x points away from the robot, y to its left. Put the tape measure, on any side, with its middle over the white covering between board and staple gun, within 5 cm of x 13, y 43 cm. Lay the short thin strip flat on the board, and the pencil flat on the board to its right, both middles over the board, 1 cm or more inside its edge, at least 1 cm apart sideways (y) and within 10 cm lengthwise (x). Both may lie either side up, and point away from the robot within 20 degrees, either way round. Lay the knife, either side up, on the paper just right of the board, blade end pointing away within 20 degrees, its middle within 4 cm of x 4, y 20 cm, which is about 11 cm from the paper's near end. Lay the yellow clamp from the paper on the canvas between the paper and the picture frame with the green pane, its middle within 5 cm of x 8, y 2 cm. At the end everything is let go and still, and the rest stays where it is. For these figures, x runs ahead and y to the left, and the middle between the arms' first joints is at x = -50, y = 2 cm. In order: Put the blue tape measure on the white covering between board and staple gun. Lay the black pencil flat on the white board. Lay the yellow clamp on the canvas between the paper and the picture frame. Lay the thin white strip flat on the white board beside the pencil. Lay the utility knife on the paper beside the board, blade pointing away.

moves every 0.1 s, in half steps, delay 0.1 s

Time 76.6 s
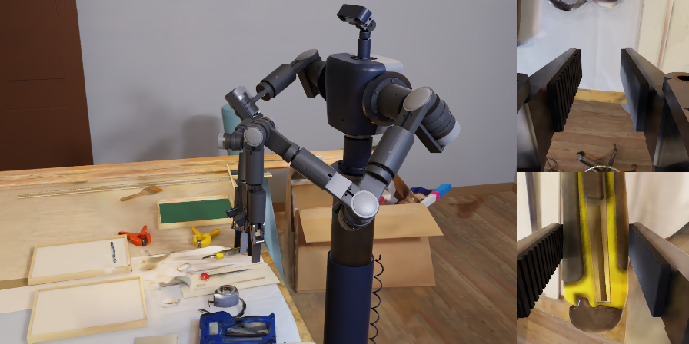C520 R486711643493592461464534587043e494632757 L497686587499600501466499594028e565643574

R500504500
R500506500
R500506500
R500506500
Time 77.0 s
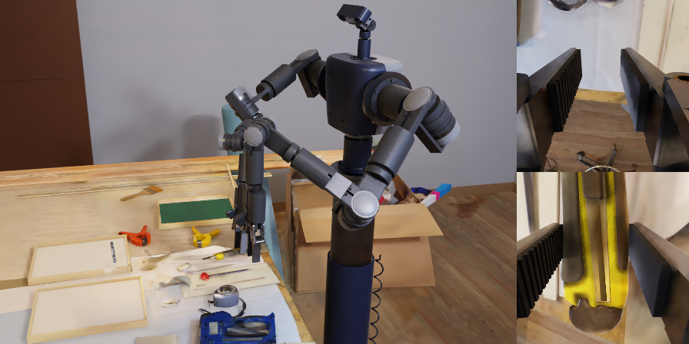C520 R486712643493592461464534587043e494632757 L497686587499600501466499594028e565643574

R500506500
R500504500
R500504500
R502506501
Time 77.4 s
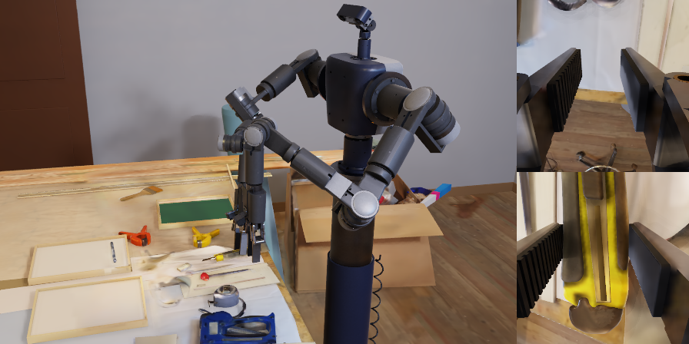C520 R486713643493592461464534587043e494633757 L497686587499600501466499594028e565643574

hold
hold
hold
hold
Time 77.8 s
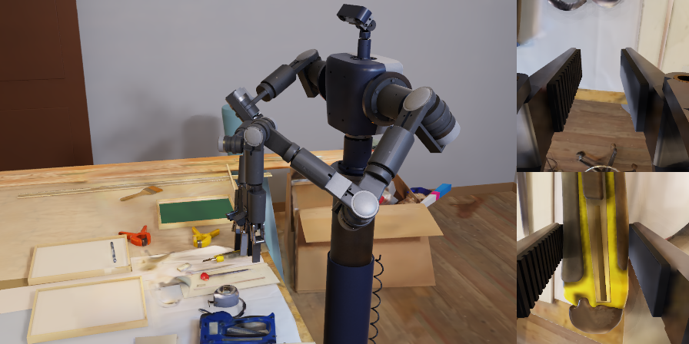C520 R486713643493592461464534587043e494633757 L497686587499600501466499594028e565643574

R498500499500500500519
R500500500500500500519
R500498500500500500516
hold
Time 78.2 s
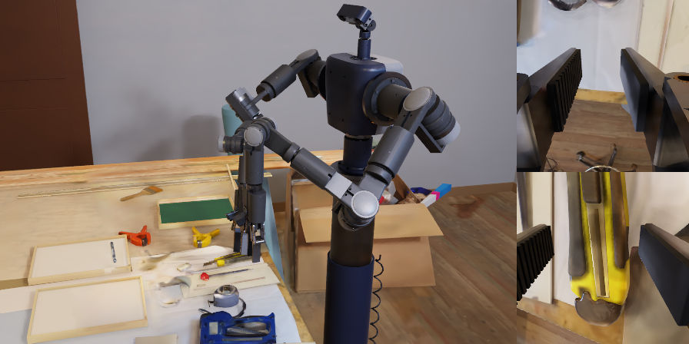C520 R486714643493592461464534587059e494633757 L497686587499600501466499594028e565643574

hold
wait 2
R500492500
R500482500
R500478500
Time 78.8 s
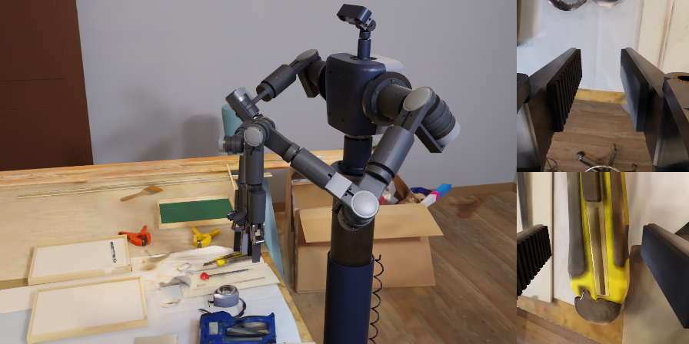C520 R486713643493592461464534587060e494633757 L497686587499600501466499594028e565643574

R498476499
R498476499
R498476499
R498486499
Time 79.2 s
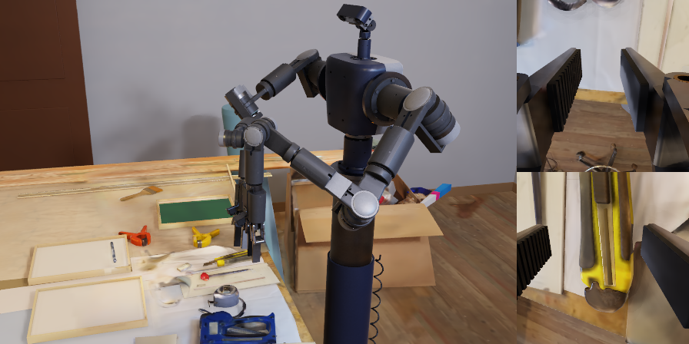C520 R486709643493592461463534587060e493631757 L497686587499600501466499594028e565643574

R499496497
hold
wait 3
R490492509e488496510
R464472534499500504500e460482534
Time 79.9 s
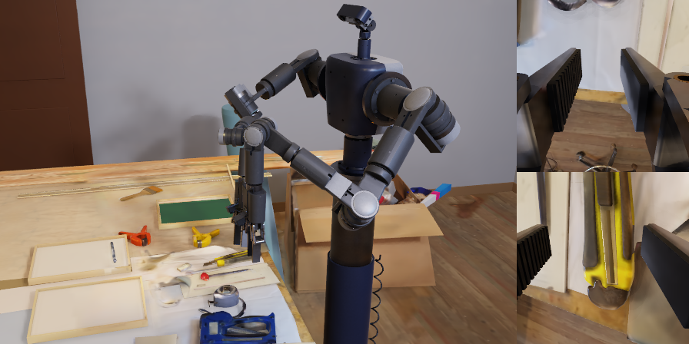C520 R486707643493592461463534587060e492629759 L497686587499600501466499594028e565643574

R432450571501500509500e427460567
R411438614507500511500e405436597
R409436654511500510500e400414621
R422442689516502508500e406400640
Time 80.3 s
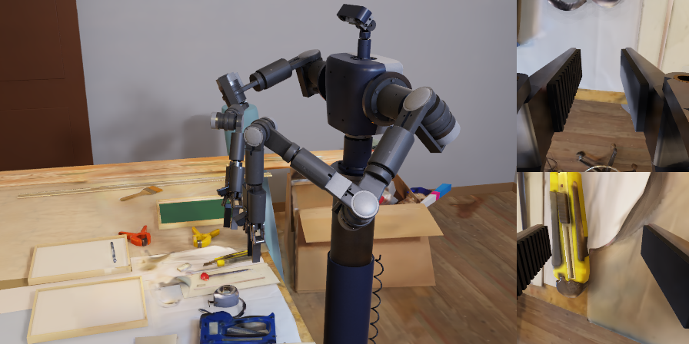C520 R476697660491592463462531587060e479620772 L497686587499600501466499594028e565643574

R442454711521504506500e426396645
R463464706523506502500e448404636
R479474673519506501500e470422612
R487484610511504500500e484452573
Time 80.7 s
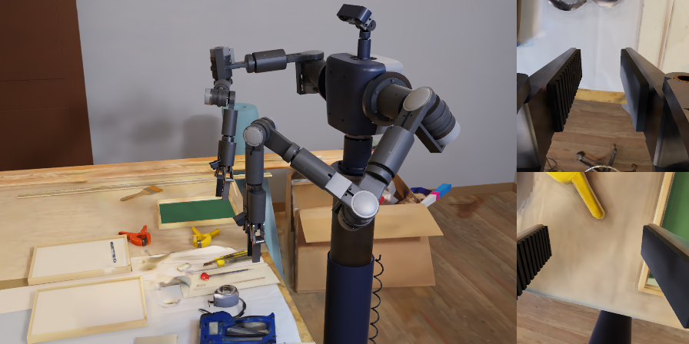C520 R468689699489597477464518592060e465603797 L497686587499600501466499594028e565643574

R492492546e495480532
R496496511
hold
hold
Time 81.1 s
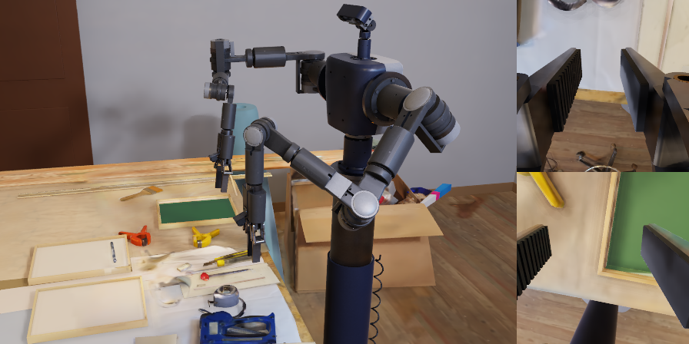C520 R467687710489597481465514593060e463597806 L497686587499600501466499594028e565643574

hold
hold
hold
hold
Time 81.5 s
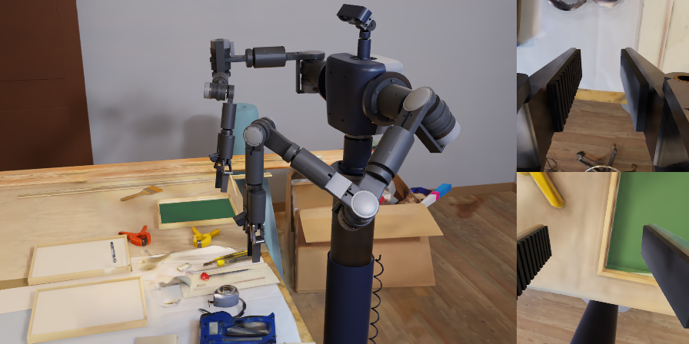C520 R467687710489597481465514593060e463597806 L497686587499600501466499594028e565643574

hold
hold
hold
hold
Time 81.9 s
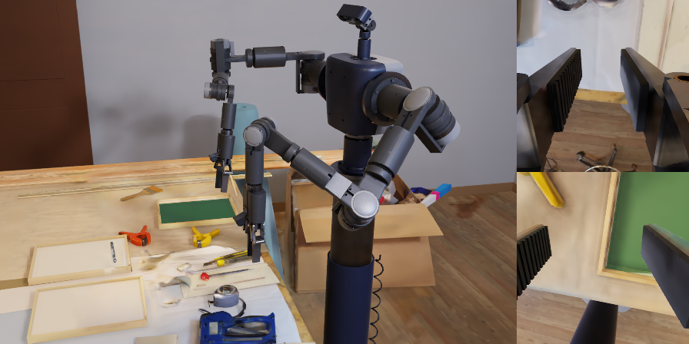C520 R467687710489597481465514593060e463597806 L497686587499600501466499594028e565643574

hold
hold
hold
hold
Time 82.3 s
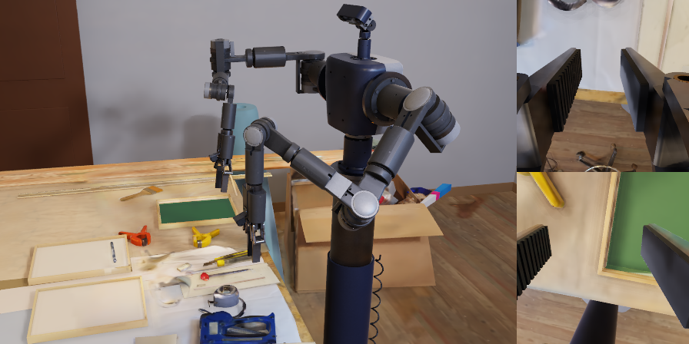C520 R467687710489597481465514593060e463597806 L497686587499600501466499594028e565643574

done
